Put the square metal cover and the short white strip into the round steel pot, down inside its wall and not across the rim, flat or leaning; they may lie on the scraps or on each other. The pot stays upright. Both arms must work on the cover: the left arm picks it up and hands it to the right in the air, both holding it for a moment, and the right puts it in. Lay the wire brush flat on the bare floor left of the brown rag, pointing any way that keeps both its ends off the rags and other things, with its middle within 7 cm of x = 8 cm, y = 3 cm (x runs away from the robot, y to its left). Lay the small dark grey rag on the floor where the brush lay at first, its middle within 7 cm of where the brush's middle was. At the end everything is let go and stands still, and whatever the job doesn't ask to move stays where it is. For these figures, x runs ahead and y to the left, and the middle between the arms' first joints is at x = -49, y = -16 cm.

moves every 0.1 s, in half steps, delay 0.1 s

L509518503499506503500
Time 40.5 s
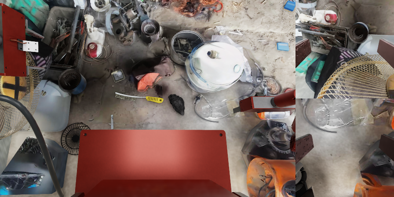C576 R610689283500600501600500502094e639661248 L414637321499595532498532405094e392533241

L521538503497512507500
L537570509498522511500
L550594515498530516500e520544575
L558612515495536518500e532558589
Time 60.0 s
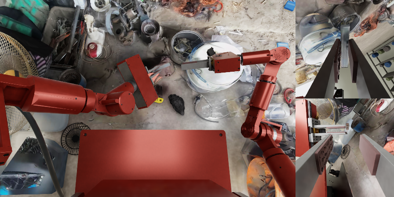C576 R534655319405531500526579555037e597661260 L512663319551562560458458580010e442555264

R447512506 Le506496494
R439516506
R447514503498500501493
R460512500498500501493
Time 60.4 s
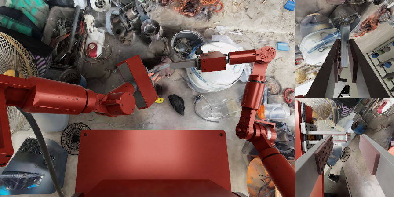C576 R524658321405531501526579555036e592661259 L512663318551562559457459580010e442555264

R480506499500500500467
R494502499500500500469
R500500500500500500484
hold
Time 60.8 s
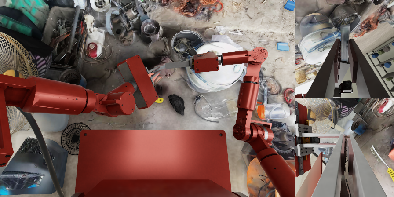C576 R520659321405531501526579555002e590661258 L512663318551562559457459580010e442555264

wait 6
L500500500500500500528
L500500500500500500528
L500500500500500500517
hold
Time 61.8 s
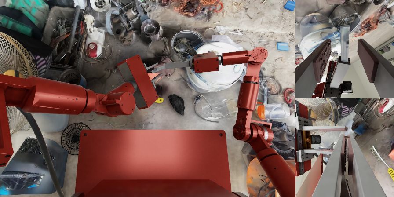C576 R520659321405531500526579555002e590661258 L512663318551562559457459580036e442555264

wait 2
R517496504 L492490491
R534490504501500497500 L484478479
R541496523506504487500 L473470470498502501500e451476501
R543506541511506476500 L466468462e437474505
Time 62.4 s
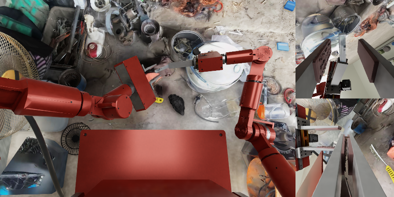C576 R524658321406533501528578556002e592659260 L509660315551563559458458581036e440552263

R541520574517512460500 L471494471493504500500
R536532599522516445500 L479522478491510504500
R536538610526518438500 L485560488486516504508
R539540615527518435500 L491588494482520505508e461564557
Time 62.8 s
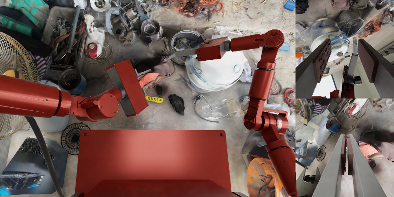C576 R532664338422560515556557561002e596651268 L504661310553567553463462585039e431552265

R543550610527518435500 L492610495478524507510e469578558
R547554605527518435500 L491620497477524508507
R554570591525518436500 L490624495475526509508
R557576580526518438500 L491622494475526509506
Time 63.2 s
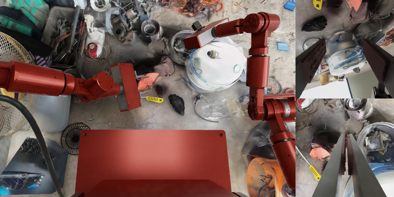C576 R542675361461584538581511558002e593641275 L502684310556576532480475595053e427566275

R554576561523516447500 L490622492477526508509
R548572545518512455500 L490624492477528508507
R535554528511508469500 L490612492478524507507
R521534515507504481500 L491598489481522508505
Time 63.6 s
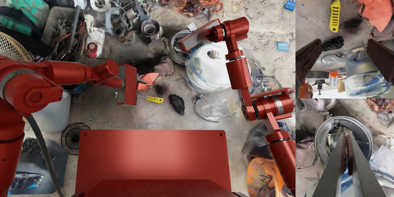C576 R553691373498585553584473547002e587640274 L500709310556583507500491600065e436584280

R510514508505502492500 L495568492487516506500
R504504502 L497546492491510504500
Re490502495 L498524494494504502500
Re490502495 L499506498e491508504
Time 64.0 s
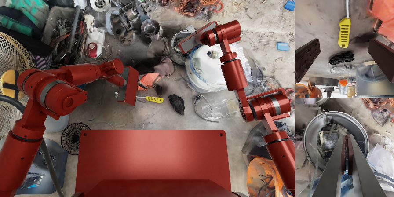C576 R555693374503583555583467545002e585641274 L500722308553585494510500599068e440599281

Le491500504
hold
hold
hold
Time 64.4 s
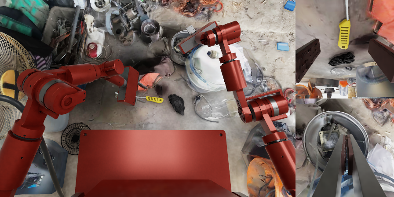C576 R555694374503583555583467545002e584641273 L499722308552585494511501599068e439600281

hold
hold
hold
hold
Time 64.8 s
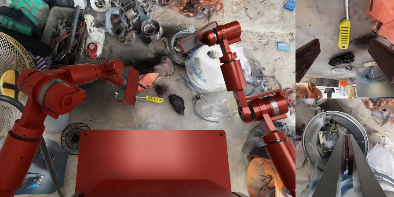C576 R555693374503583555583467545002e584641273 L499722308552585494511500599068e439601281

R500512500 L507516500500500500496
R501526502 L513532498
R503542505 L520554494500502500485
R504550507 L526568493500502500487
R503542505 L521558491500502500489
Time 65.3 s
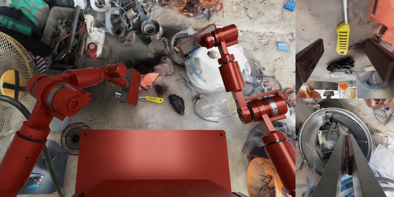C576 R555700375503583556583467545002e584642273 L502730309552585494511500599056e440608280

R502528503 L515540493500502500492
R501520502 L508526497
R501514502 L503518498
R501512502 L501512497
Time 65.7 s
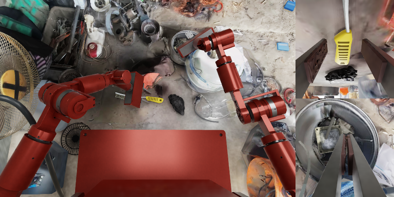C576 R556706376503583556583466545002e584642272 L505738308552585494512500599047e440618279

R501510502 L500510500
R500506500500500500526 L500506500500500500460e487512502
R500502500500500500526 L500502500500500500460e488508503
R500500500500500500514 L500500500500500500469
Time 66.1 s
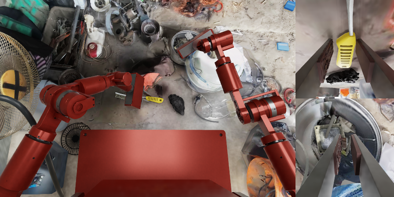C576 R556708376503583555583467545020e583642272 L505739307552585494512500599028e439620279

L500500500500500500476
L500500500500500500476
L500500500500500500476
R498482497 L500484500
R494464494 L500468500
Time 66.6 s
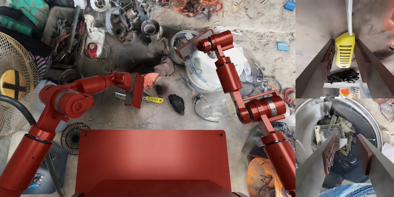C576 R556707376503583555583467545027e583642272 L505739307552585493513500599026e439619279

R492444491 L499448503
R491430489 L501432504
R492442491 L501442504
R494458494e487494499 L501460504e482466509
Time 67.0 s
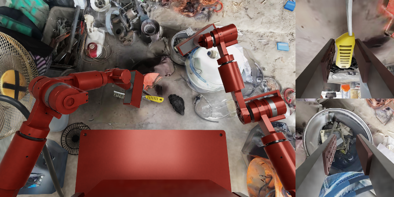C576 R554695374503583555582467546027e584642272 L505729307552585493513500599026e438610281

R496480498e487496499 L501480502e483486506
R497496499 L498494501
hold
hold
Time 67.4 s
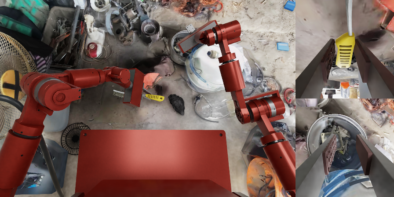C576 R554691374503583556583466545027e582641272 L505725307552585493512500599026e435605282

hold
R490490485498500501500 L490492514500492500490
R479482471497498502500 L479486526500482500490
R460470445492496503512 L458484553500466500490
R447460422491496504512 L443484573500454500490
R443462413492484498515 L428492587502444499490
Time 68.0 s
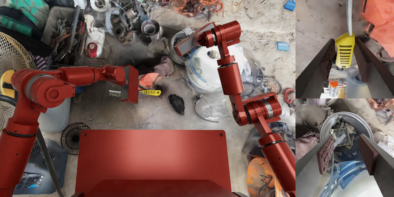C576 R548686365501585552582469548037e581644271 L499723314553585502494501600026e433602283

R448472410493472493510 L422498596502438499490
R465492418497454485510 L418504598500436500490
R480508425502442477507 L418504598500436500490
R497526437506436472507 L417504597501436502490
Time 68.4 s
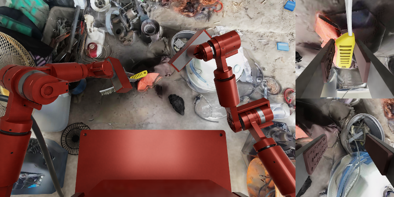C576 R538681347495587549564465569054e580650266 L482722335546585526450500587026e430599283

R505534449508430471505 L419504596501436502490
R511540455506430470506 L432516582500446500490
R510538453506430470505 L440530570500454500490
R510538453509430470506 L461554542500466500490
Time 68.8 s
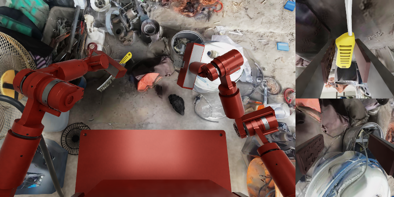C576 R538688336488586550512452587063e590659261 L466724354530584544418500557026e436603281

R510538453509430470505 L481568522500478500490
R510538453509428470506 L490560507498490501490
R510536453509428470500 L497544502499498503490
R510536453508430468506 L499530498
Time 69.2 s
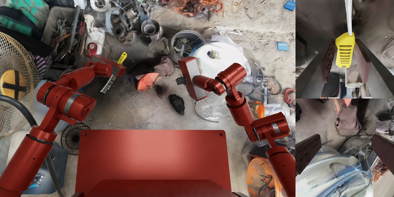C576 R540696326482586548455449574072e603664258 L462736358524585547410501544026e439618279

R510536453506430470505 L499522498
R511536455508430471506 L500512500
R511536455509430470500 L500504500
R510536453509430470506
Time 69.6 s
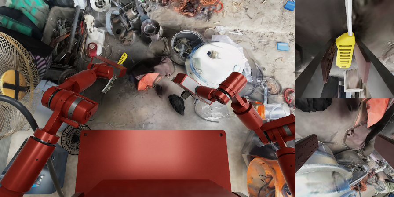C576 R542704315478588542415462535080e614665257 L462739359523585548410500544026e440622278

R510536453509428470505
R511536455509428470506
R511536455509430470500
R510532457507436474505
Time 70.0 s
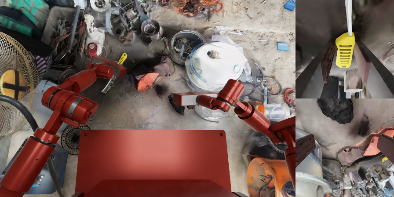C576 R544712305477591536403482482089e622663257 L462739359523585548410500544026e440623278

R509528463505442475500e507508488
R507520474505460482500e496516483
R503516479502474489500
R501508490501488494500
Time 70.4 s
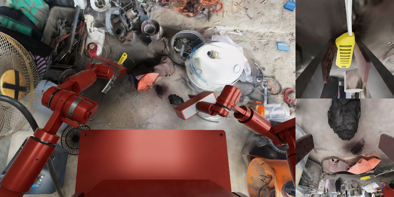C576 R546717298479593531415498447093e624663256 L462739359523585548410500544026e440623278

hold
hold
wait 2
R497520507500502500500 L500500500500500500522
R496542512500506500500 L500500500500500500522
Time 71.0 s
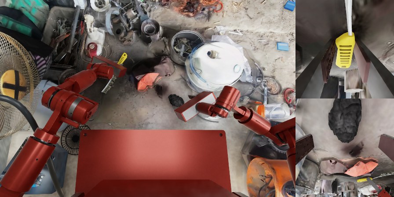C576 R546718298479593531417500445093e624663255 L462739359523585548410500544028e440623278

R494568516500508500500 L500500500500500500515
R492586517500510500500
R497574507 L498480494
R497552499e489524472 L495458489
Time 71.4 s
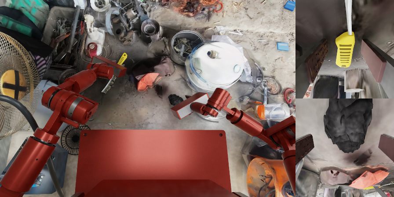C576 R545732301481593533414500450093e622667252 L462739358523585547410500543046e439620278

R499532498e492518477 L492418481
R499520498 L490392470
R500512500 L492384465
R500510500 L490388463
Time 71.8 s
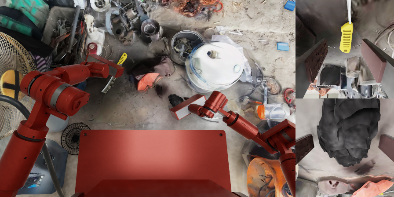C576 R544738301481593533413500450093e620670249 L460722352523585547410500544046e439600280

R500506500 L493418471
L496444486
R500500500500500500495 L498472494
R500500500500500500495 L499492498
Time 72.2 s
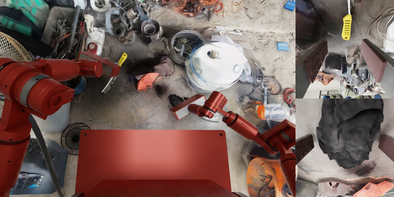C576 R544739301481593533413500450092e620670248 L459707347523585548410500544046e438582278

R500500500500500500490
R500500500500500500490
R500500500500500500490
R500500500500500500490
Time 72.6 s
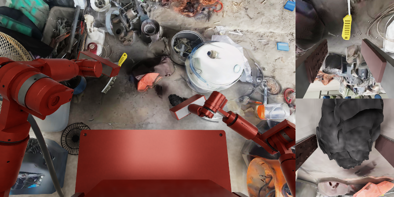C576 R544739301481593533413500450080e620670248 L458707347523585548410500544046e438581278

R500500500500500500490
R500500500500500500490
R500500500500498500490
R500500500500500500490
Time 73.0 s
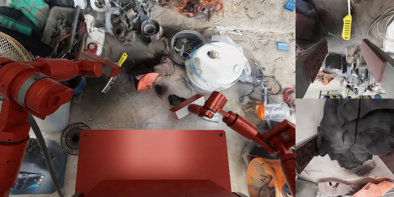C576 R544739301481593533413500450071e620670248 L459707347523585548410500544046e438581278

R500500500500500500495e496506493
R500500500500500500495
R501484497500500500495
R502468496500500500505
